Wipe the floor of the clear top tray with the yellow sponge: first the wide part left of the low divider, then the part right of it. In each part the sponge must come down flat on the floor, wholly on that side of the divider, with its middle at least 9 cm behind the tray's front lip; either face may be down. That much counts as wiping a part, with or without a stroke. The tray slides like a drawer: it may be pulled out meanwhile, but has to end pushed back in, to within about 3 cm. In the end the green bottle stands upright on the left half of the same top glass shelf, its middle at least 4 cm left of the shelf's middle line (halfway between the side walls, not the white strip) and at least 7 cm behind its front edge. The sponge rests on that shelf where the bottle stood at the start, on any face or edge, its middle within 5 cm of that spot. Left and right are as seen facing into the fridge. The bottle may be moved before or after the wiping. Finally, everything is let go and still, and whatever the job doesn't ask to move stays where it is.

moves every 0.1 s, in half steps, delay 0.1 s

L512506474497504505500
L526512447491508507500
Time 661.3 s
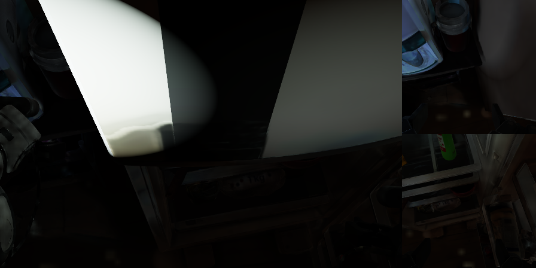C567 R577714299503588548600500493089e549701159 L424715335503587548600499495089e437667184

L538518421487514510500
L535512426491512509500
L538510421494514511500
L543512416494516511500
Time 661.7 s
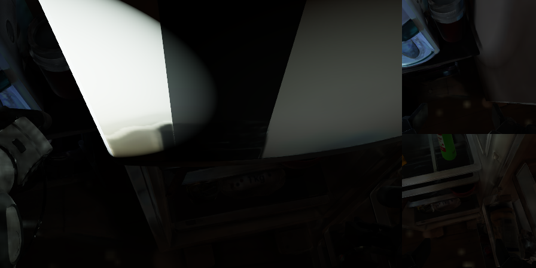C567 R577714299503588548600500493089e549701159 L428717327502590543600502491089e438672180

L548518407490518514500
L541514425494514511500
L548514430496514511500
L556516430495514509500
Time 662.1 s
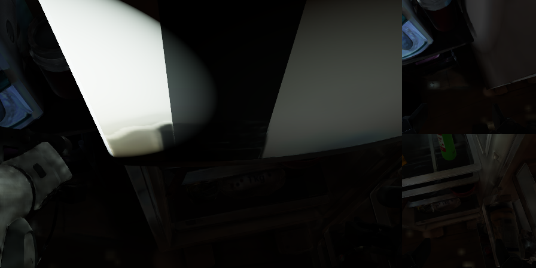C567 R577714299503588548600500493089e549701159 L434720317500592538599506484089e436681174

L567520425493514509500
L559516438495510505500
L569514447499508504500
L578516453500508502500
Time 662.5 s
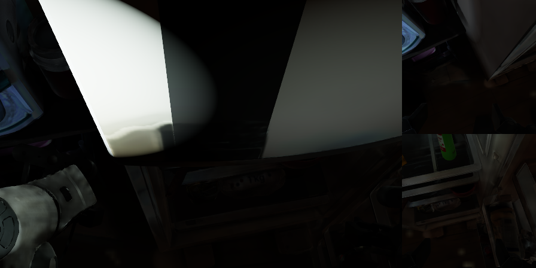C567 R577714299503588548600500493089e549701159 L441722309498594535597511477089e432689170

L592518453498510502500
L573516462498506502500
L577514472500506500500
L584514483504504499500e454498505
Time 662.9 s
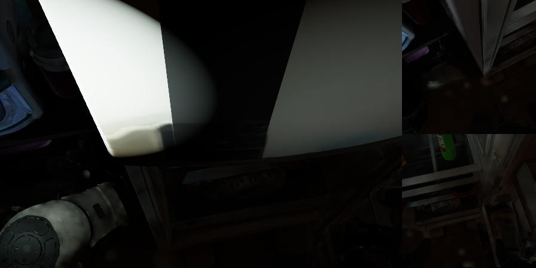C567 R577714299503588548600500493089e549701159 L452724304497594535595513472089e427693169

L597516487e457486511
L580514493
L584512507506502497500
L590512518508502497500
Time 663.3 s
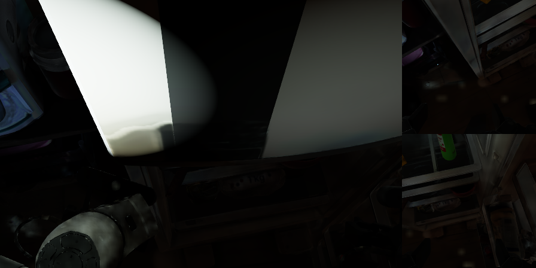C567 R577714299503588548600500493089e549701159 L462726302497593537595515471089e423693169

L603512526510502496500
L586512521506500497500
L589510524506500497500
L596506529507498495500
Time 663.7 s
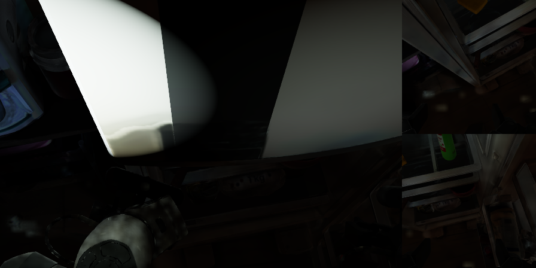C567 R577714299503588548600500493089e549701159 L473727305498591541594516471089e423688171

L607506536511498494500
L589506526507498495500
L590508530507498495500
L593508536509498493500
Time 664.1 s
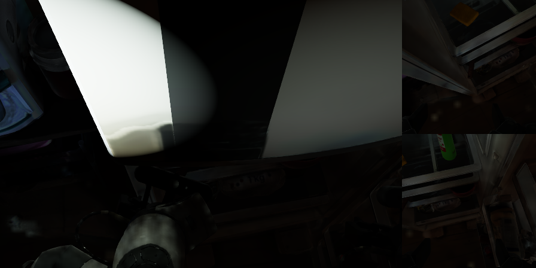C567 R577714299503588548600500493089e549701159 L484729309498588547594517472089e426681174

L602508545511496492500
L583508538509496493500
L583510541509494493500
L588510545511494492500
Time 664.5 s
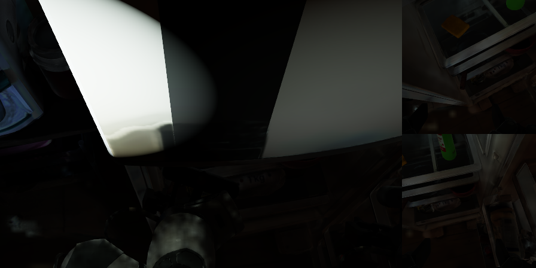C567 R577714299503588548600500493089e549701159 L495730314500585552595516473089e432675178

L597512551513494490500
L582510542509496493500
L582514544511496490500e579468536
L587516549513496490500e581472538
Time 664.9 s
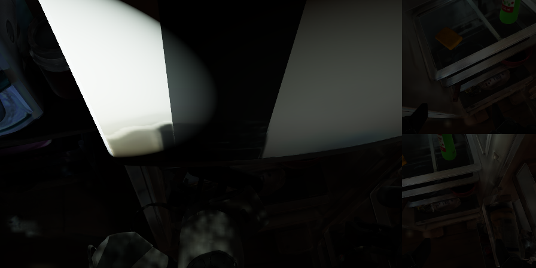C567 R577714299503588548600500493089e549701159 L505732320501581558595516475089e440670182

L596518554514496488500
L578514544511496490500
L580518546510496488500
L585520549512496486500
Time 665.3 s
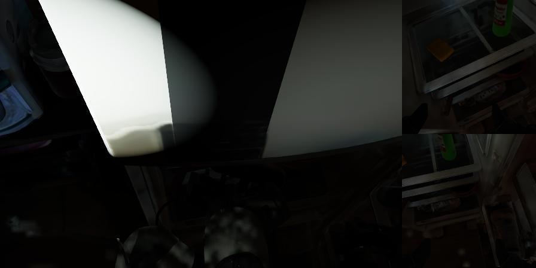C567 R577714299503588548600500493089e549701159 L515734326503577564596516477089e450667186

L594524554516498485500
L578520542512498488500
L578524544512498486500
L582526546512500486500
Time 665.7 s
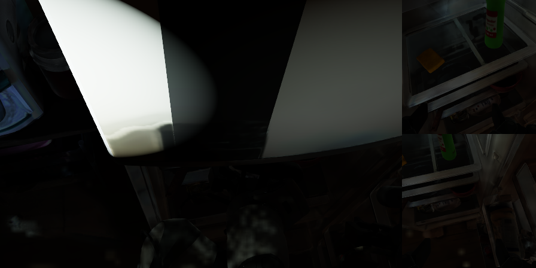C567 R577714299503588548600500493089e549701159 L525738332505572570597514479089e460666191

L589532553514502484500
L574526543510500486500
L572530547510502484500
L577530551510504484500
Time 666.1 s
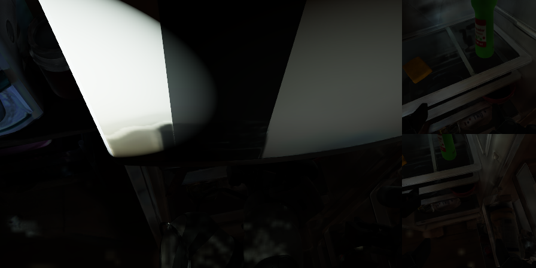C567 R577714299503588548600500493089e549701159 L534742338509566574597512478089e471667197

L584536556511504482500
L570530546508502485500
L565528554510502484500
L567526562510504484500
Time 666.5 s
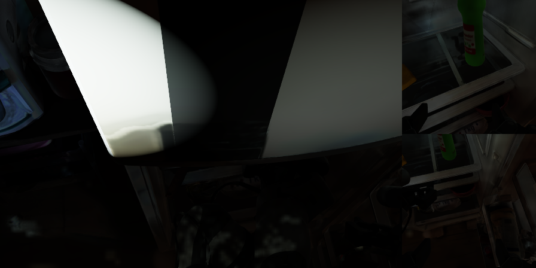C567 R577714299503588548600500493089e549701159 L542747345513561578597509477089e481668204

L570530572512504484500
L556524560508502487500
L549520569508502487500
L547514578510500486500
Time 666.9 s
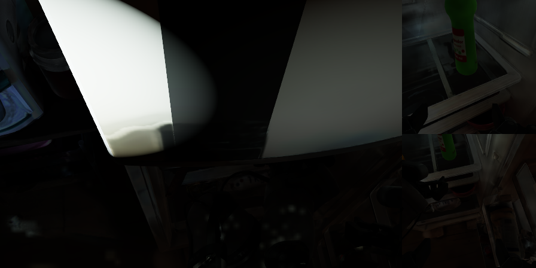C567 R577714299503588548600500493089e549701159 L549752354517557580597506475089e490671213

L548514584512500488500
L540512575511500490500
L536510571511500492500
L532508564511500492500
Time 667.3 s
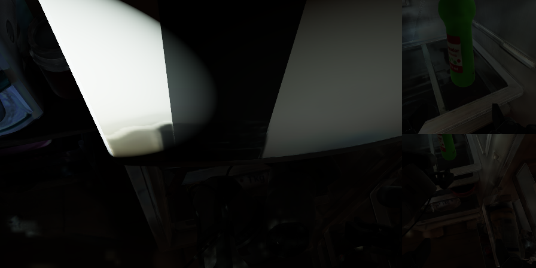C567 R577714299503588548600500493089e549701159 L553754364520553582597503475089e497673223

L529506556511500494500
L528506550509498494500
L525506545509498494500
L524504539507500495500
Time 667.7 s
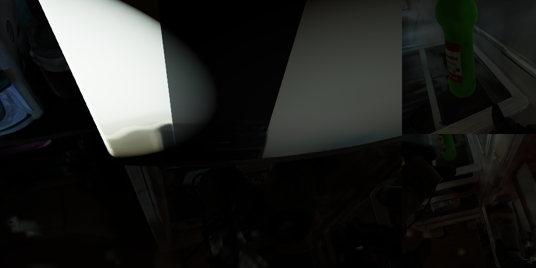C567 R577714299503588548600500493089e549701159 L555755371520551584597502476089e500676229

L522504535507500495500
L521504531507500495500
L519504531507500495500
L521504529507500495500
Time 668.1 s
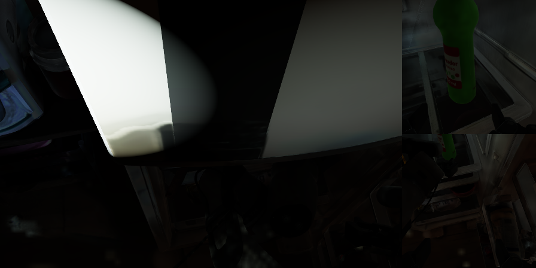C567 R577714299503588548600500493089e549701159 L556755374520549585597502476089e502679231

L518504525506502497500
L517502520506502497500
L517502516506502497500
L516500512
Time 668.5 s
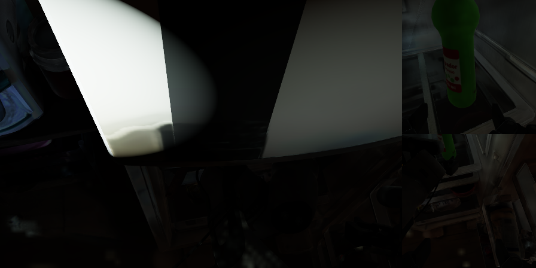C567 R577714299503588548600500493089e549701159 L556756376520548585597502477089e504680232

L516500510
L516502510
L514502510
L509502509
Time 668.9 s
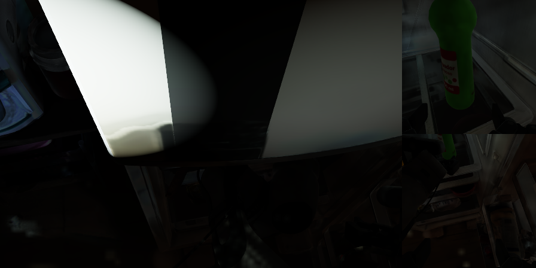C567 R577714299503588548600500493089e549701159 L557756377521547586597501476089e504681233

L505500505
hold
hold
hold
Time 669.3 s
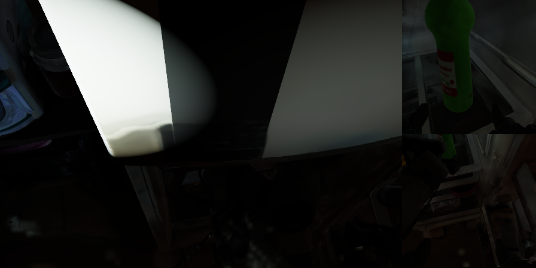C567 R577714299503588548600500493089e549701159 L558756378521546586597501476089e505683234

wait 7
L493504517
L488510538
L491514560
L497516569
L506514566
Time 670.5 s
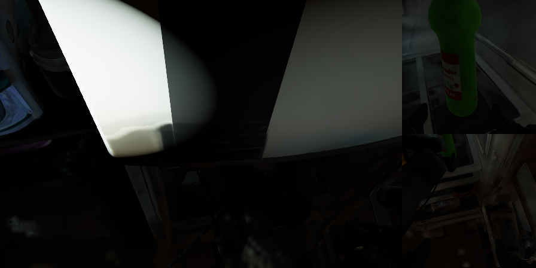C567 R577714299503588548600500493089e549701159 L556757382520546586597502476089e506683237

L513510557
L519508544
L520506535
L519508529
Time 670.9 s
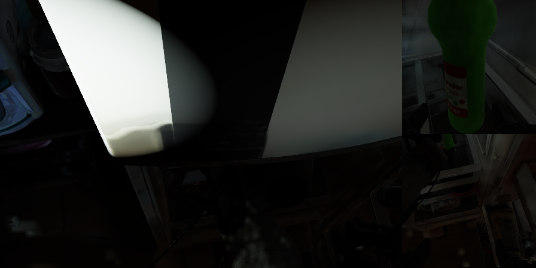C567 R577714299503588548600500493089e549701159 L556758390520546586597501477089e507684245

L516508526
L514510526
L512510526
L510512527
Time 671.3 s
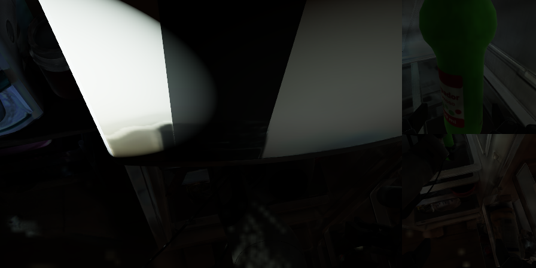C567 R577714299503588548600500493089e549701159 L558758393521546586597500476089e507684249

L510512523
L507512517498500502460
L506512513498500502460
L506512509498500502460
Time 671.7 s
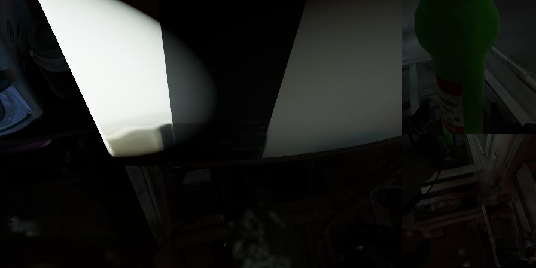C567 R577714299503588548600500493089e549701159 L558758395521546586597500476081e507685251

L505512507498500502460
L505512507498500502460
L501512508498500502460
L501512506499500504460
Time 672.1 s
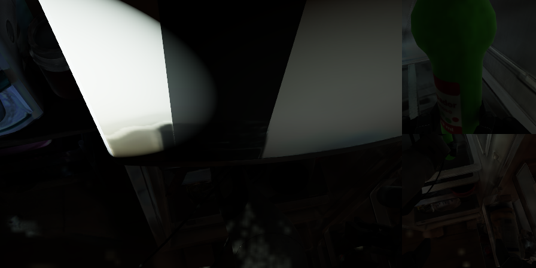C567 R577714299503588548600500493089e549701159 L559758396522546586597499476053e507685251

L501512504499500504460
L498512502499500504460
L498512498
L498512498
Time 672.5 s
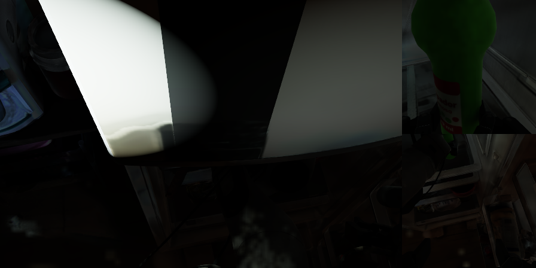C567 R577714299503588548600500493089e549701159 L560758397522546586597499476053e507685252

L495512497
L495512497
L495512497
L495512497
L495512497
L495512497
L495512497
L495512497
L495512497
L495512497
L495512497
L495512497
L495512497
L495512497
L495512497
L495504497
L495496497
L465496499498490500490
L434496502498482500490
L433496500498482500490
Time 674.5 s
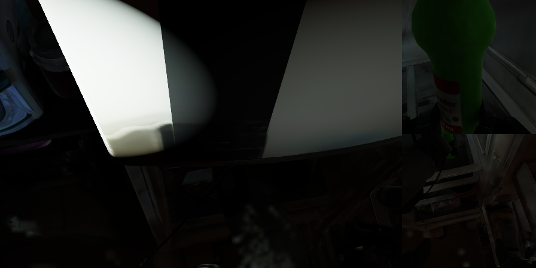C567 R577714299503588548600500493089e549701159 L559758397521546586597500476053e507686252

L408496496500478500490
L395496488500478500490
L408496484502480500490
L398496482502480498490
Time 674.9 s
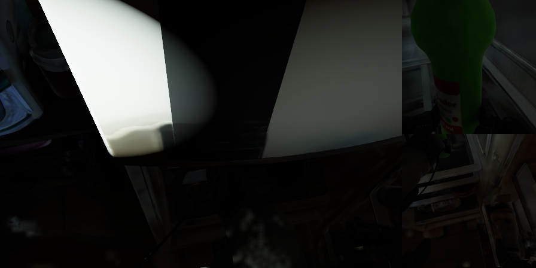C567 R577714299503588548600500493089e549701159 L551758399515547587598501482053e507685251

L390496483502478498490
L406496482502482498490
L397496490502480498490
L390496495502478498490
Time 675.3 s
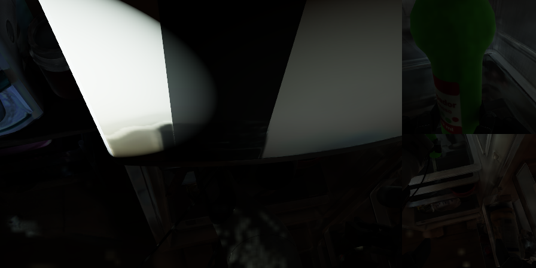C567 R577714299503588548600500493089e549701159 L541758400509547588599502489053e507685249

L406496495502480498490
L401496501502478498490
L402496509502476498490
L416496507502480498490
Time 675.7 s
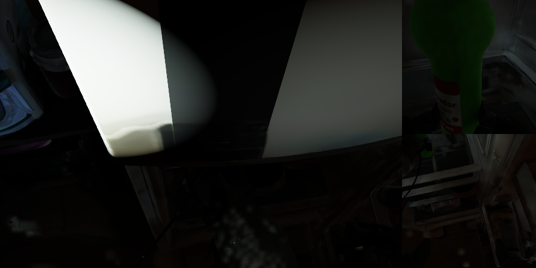C567 R577714299503588548600500493089e549701159 L531758401503547588600502496053e507685249

L419496513502480498490
L423496514502480498490
L430496515502482498490
L433496515502482498490
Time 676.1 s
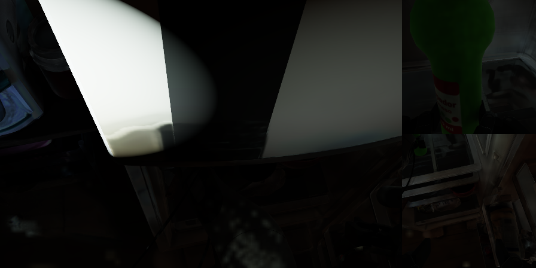C567 R577714299503588548600500493089e549701159 L523758404497547588600502502053e507685250

L441496511504484497490
L447496510504484497490
L453496507504486497490
L459496507502488498490
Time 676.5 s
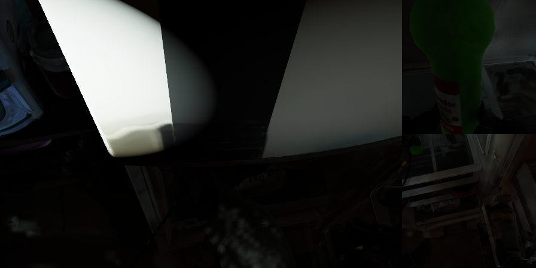C567 R577714299503588548600500493089e549701159 L518758407494546588600502506053e508686251

L466496503502488498490
L470496501502490498490
L473500498502490498490
L475504498502492498490
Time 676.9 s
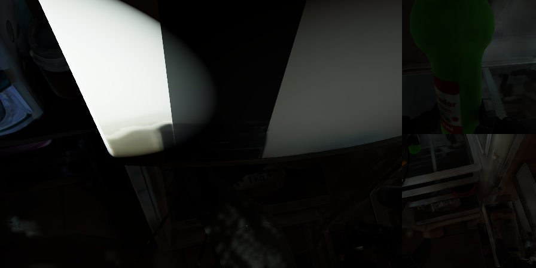C567 R577714299503588548600500493089e549701159 L516758408492546588600502508053e508687252

L475508498502492498490
L475514496502492498490
L475512496502492498490
L475512496502492498490
L475512496502492498490
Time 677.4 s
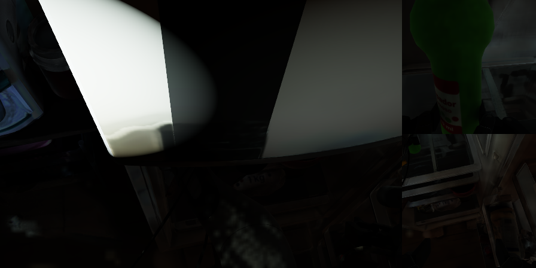C567 R577714299503588548600500493089e549701159 L516758408492546588600502508053e508688252

L475512496502492498490
L477512496502492498490
L477512496500492498490
L477512494500492498490
L477512494500492498490
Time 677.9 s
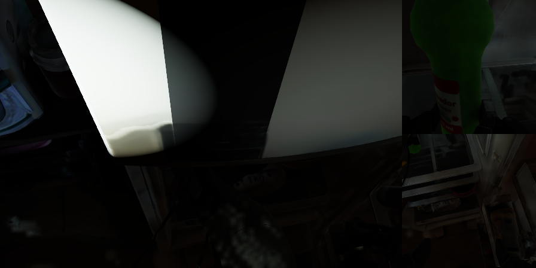C567 R577714299503588548600500493089e549701159 L516758408491546589600502508053e508688252

L477512494500492498490
L477512494500492498490
L477512494500492498490
L477512494500492498490
L477512494500492498490
L477512494499492496536
L477512494499492496536
L477512494499492496536
L481506495501494496528
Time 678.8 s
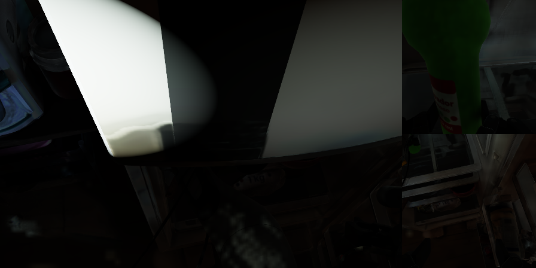C567 R577714299503588548600500493089e549701159 L515760408490547588600503509065e509689252

L489490496505496495520
L497482496505498495511
L503480495
L505480495
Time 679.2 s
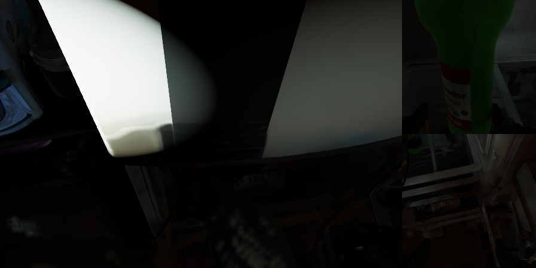C567 R577714299503588548600500493089e549701159 L513762408488547587599502513089e509690252

L505482495
L503486495
L501492496
hold
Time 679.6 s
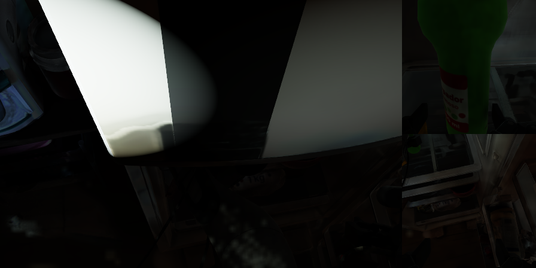C567 R577714299503588548600500493089e549701159 L513760408489546588599501512089e509690251

hold
hold
L499500470496498499500
L501500441492496499500
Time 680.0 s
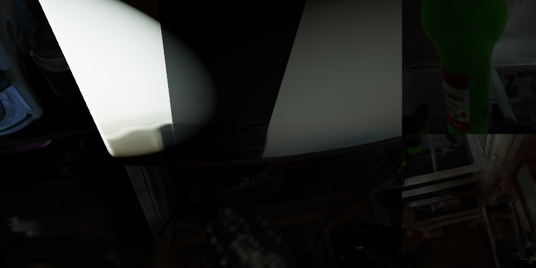C567 R577714299503588548600500493089e549701159 L513759407489545589599501512089e509690250

L500500437492496499500
L500504423489494498500
L496508424488492498500
L492508426486492498500
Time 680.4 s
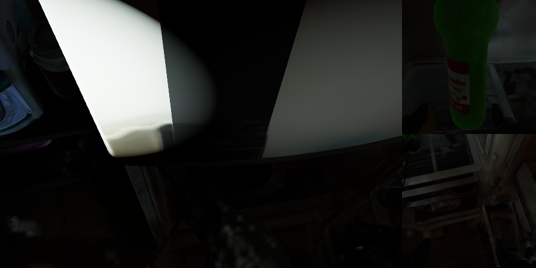C567 R577714299503588548600500493089e549701159 L514758399489546588599501513089e509689242

L494508446488492500500
L493508453488492500500
L494510460488494500500
L492510465490494500500
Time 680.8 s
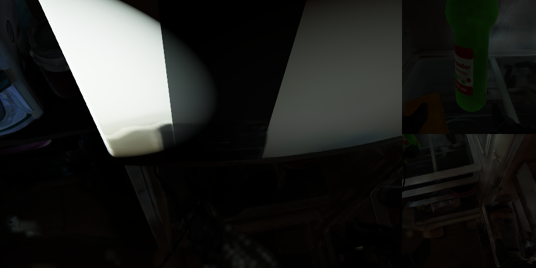C567 R577714299503588548600500493089e549701159 L514758391487548587599501515089e508688234

L495510466490494500500
L495510468490494500500
L497510470490494500500
L498510472490496500500
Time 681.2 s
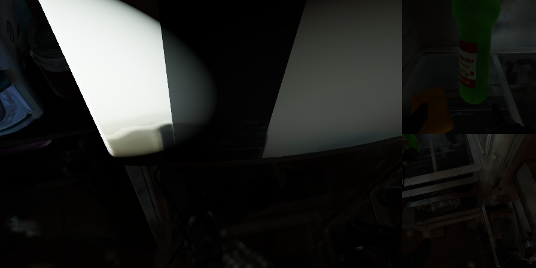C567 R577714299503588548600500493089e549701159 L513758387486549586599501516089e507688230

L498510474490496500500
L497510478492496499500
L497510482492496499500
L498510488492496499500
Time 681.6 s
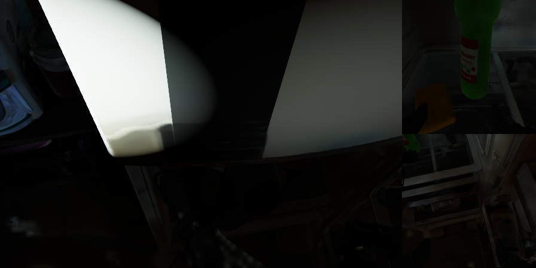C567 R577714299503588548600500493089e549701159 L513758384485550585599501517089e506687227

L499510492492496499500
L499510494492496499500
L499510494492496499500
L501508494494498499500
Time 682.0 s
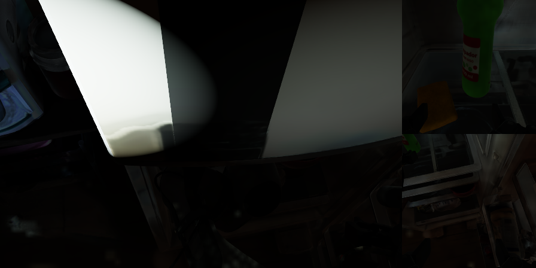C567 R577714299503588548600500493089e549701159 L513758384484551584598501518089e506687226

L506504497
L506502499
L504502501
hold
